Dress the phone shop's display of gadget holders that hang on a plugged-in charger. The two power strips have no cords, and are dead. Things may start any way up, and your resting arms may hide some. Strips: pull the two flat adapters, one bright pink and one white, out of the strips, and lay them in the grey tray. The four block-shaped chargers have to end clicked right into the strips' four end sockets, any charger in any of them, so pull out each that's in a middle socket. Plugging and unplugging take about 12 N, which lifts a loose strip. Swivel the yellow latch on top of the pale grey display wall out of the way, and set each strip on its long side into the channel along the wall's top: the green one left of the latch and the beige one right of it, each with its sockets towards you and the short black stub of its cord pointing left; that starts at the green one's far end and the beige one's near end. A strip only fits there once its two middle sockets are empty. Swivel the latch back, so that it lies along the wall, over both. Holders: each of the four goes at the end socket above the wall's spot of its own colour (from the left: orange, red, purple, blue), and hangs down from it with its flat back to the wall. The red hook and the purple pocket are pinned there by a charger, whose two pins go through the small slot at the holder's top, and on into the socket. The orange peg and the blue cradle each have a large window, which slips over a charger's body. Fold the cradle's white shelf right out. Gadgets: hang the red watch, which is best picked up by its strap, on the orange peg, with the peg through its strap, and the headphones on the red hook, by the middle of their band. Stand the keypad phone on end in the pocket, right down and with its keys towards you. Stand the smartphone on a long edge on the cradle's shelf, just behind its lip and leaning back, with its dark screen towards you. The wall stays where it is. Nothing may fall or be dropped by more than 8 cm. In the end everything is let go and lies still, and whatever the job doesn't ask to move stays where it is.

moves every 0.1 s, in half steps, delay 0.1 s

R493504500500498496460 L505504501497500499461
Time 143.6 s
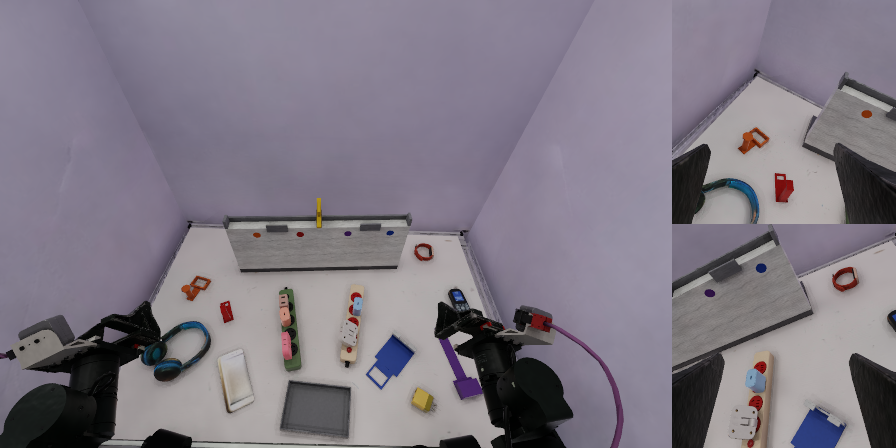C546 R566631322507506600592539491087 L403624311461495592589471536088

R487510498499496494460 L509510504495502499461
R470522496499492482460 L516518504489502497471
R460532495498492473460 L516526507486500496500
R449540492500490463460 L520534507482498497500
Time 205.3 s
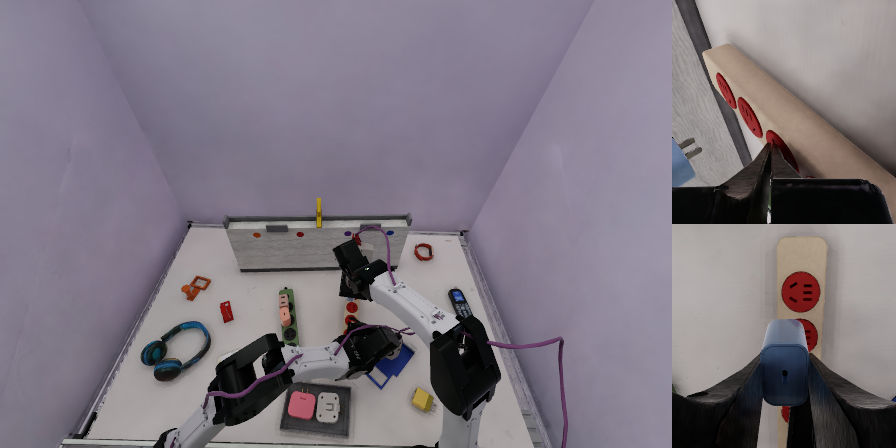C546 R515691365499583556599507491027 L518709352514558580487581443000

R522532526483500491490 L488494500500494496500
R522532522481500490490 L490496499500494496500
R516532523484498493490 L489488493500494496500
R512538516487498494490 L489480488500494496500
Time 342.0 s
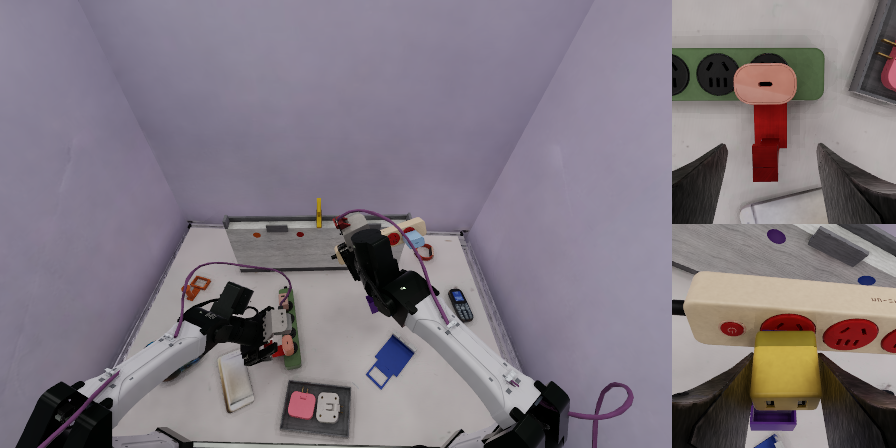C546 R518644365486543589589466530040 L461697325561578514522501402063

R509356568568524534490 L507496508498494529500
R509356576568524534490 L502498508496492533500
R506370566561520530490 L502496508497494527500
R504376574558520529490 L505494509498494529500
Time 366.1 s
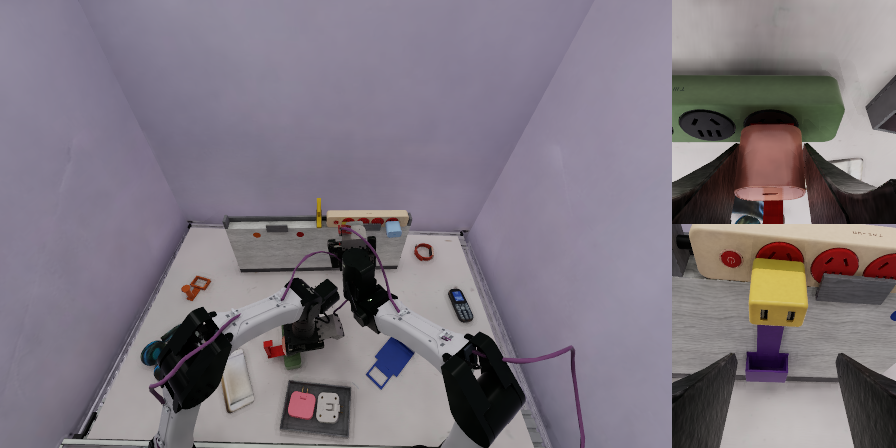C546 R513657384497511599599487505076 L472707329494600498523500403043

R541510488 L497446495499500503490
R560516484495502503500 L495424496504498502490
R569516483495502503500 L492406498508496502490
R583520484493504504500 L489400509517492497490
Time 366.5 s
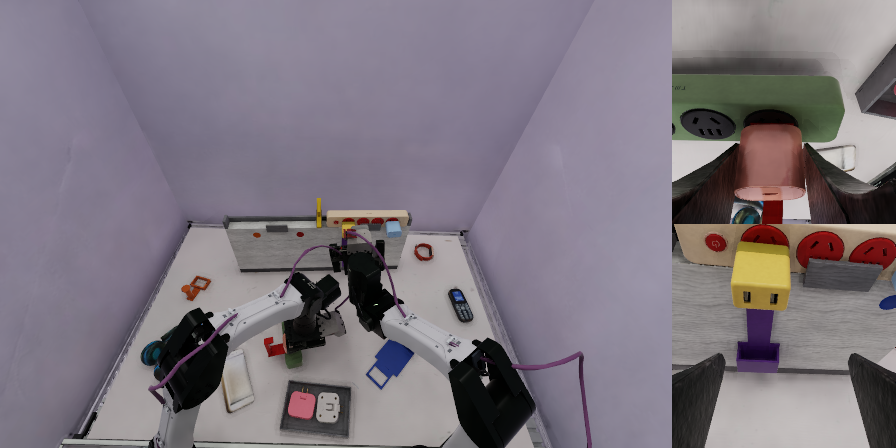C546 R517658381497513599599487505086 L473701328495600497523498403043

R588526484490502503500 L487396517524486493490
R563524489492500502500 L484416516524488493490
R565530493490500503500 L483420531532482488490
R565538493488498503500 L484424544540478486490
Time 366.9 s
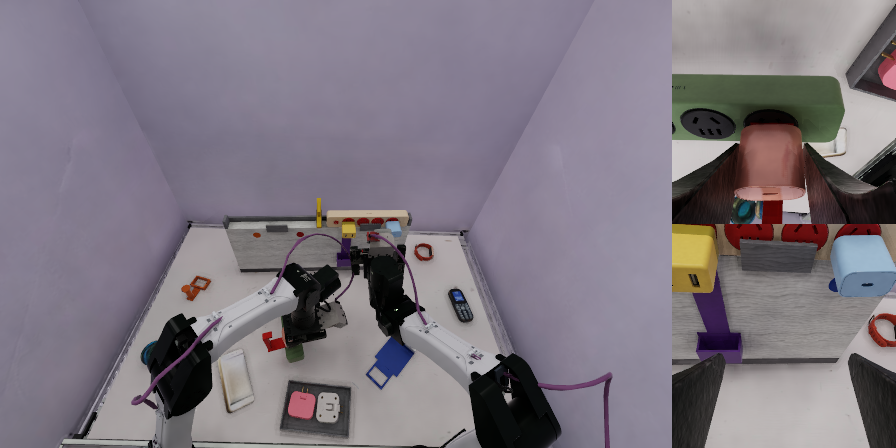C546 R531659379501514599599489501086 L474690328499600501526501404043

R553540492487498501500 L484440544536480491490
R565540497485500502500 L481434555543476487490
R567542500483500503500 L482432566548474484490
R552544498485498502500 L487444561543478487490
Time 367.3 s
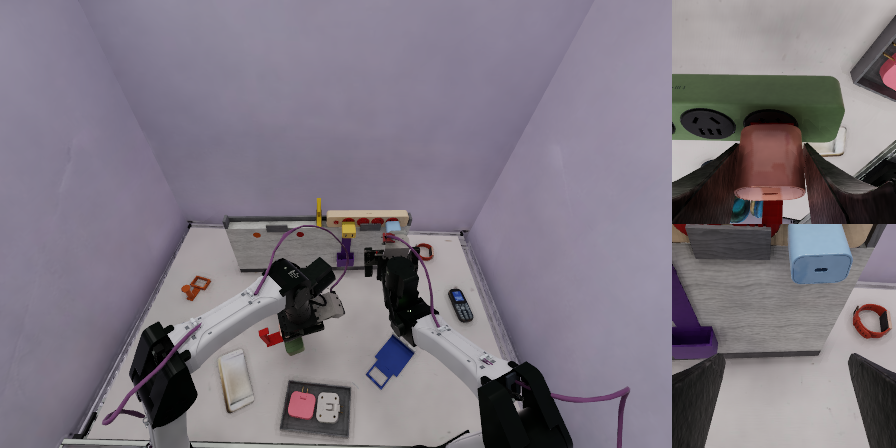C546 R539661379502516599600490500086 L473683330504599511534509406043

R561552502482500501500 L485436566548476484490
R564556507480500502500 L484434569552472482490
R548548507483498503500 L486448564545476486490
R558556513481500504500 L485438571550474483490
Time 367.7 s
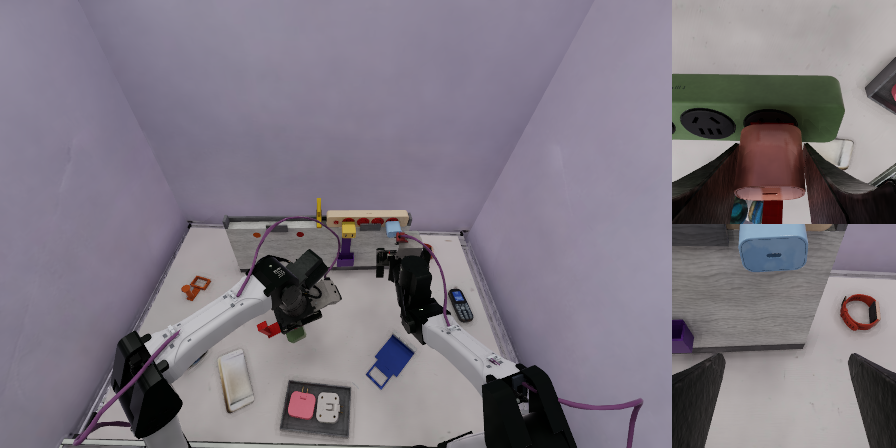C546 R549664380503520598600492498086 L472676335510597524543518412043

R560566516477500504500 L487428577555472480490
R545564513479498503500 L490440570550476483490
R552574523476500502500 L488428576554472481490
R556572530475500505500 L489418580558470476490
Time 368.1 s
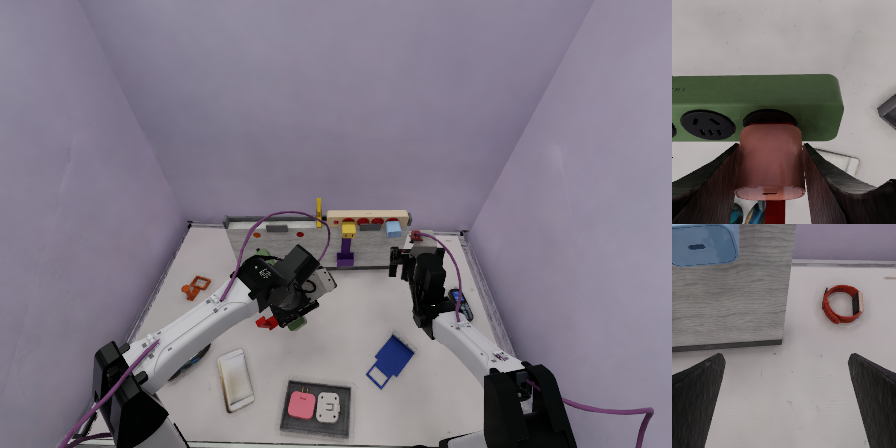C546 R558668382506524597600493496086 L471671339514592537552525418043

R544558528480500505500 L489430573551472480490
R551552536480502505500 L487422577555470480490
R555546540482502506500 L488412583560468477490
R543536538487500505500 L489422578555472480490
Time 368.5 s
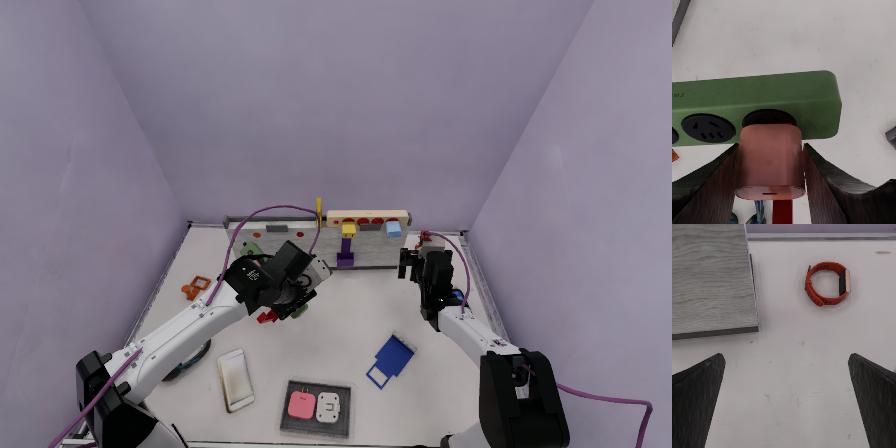C546 R566675385508532594600493494086 L471665343516585549561530427043

R550546538482500506500 L486412580559470478490
R557552539481502507500 L486400584561466474490
R546542536484500505500 L487410577556470477490
R554548541482502506500 L486400580561468474490
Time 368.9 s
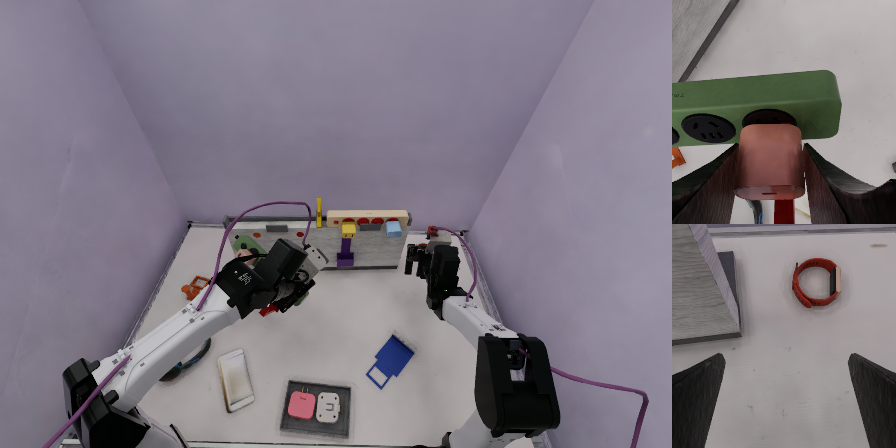C546 R573680391509537593600495492086 L470660348517577561570535437043

R555554540480502505500 L482392582565466472490
R544544537482500506500 L484402572558470476490
R548552544482502506500 L482390577563466473490
R551558544480502505500 L480380578566464471490
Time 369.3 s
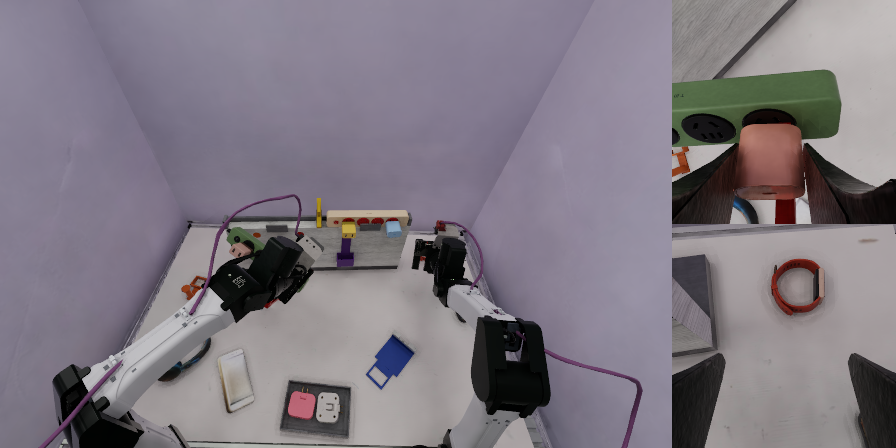C546 R581684396510542590599497490086 L470655353516567572577537448043

R539550540481500504500 L481390571561466474490
R540554549480502505500 L477380573564464470490
R536558551478502506500 L476370574567462468490
R532558572478502506500 L472362576572458465490
